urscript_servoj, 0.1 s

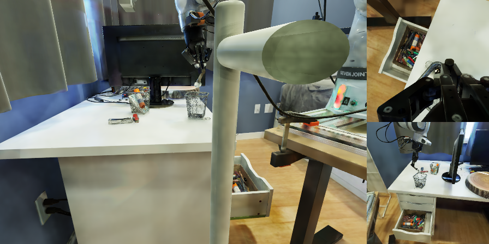R joints 17 19 23 -116 2 116 41, 378 349 210, -33 -7 -94, 1 100 -8, 10. Camera -286 789 250, 84 -45 -31, -48 -88 0
servoj([0.2973, 0.3355, 0.4001, -2.0184, 0.0346, 2.0243, 0.7162])
rq_move(227)

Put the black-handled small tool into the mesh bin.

servoj([0.2303, 0.4784, 0.3925, -1.8281, 0.0799, 1.8494, 0.5516])
rq_move(254)
